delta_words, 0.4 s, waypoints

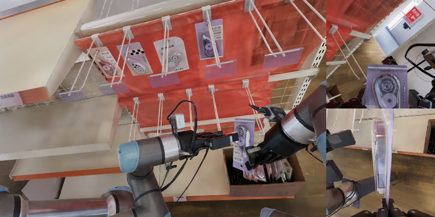R 104 591 201, -50 86 -11, 86 51 10, 3. L 57 546 280, 88 39 28, 48 -69 -54, 69. Camera 1478, -21 78 60, 97 26 0

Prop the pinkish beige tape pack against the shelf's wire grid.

R right 0 close 2 L right 32 down 13 away 12 tipaway 1 tipright 1 open 1
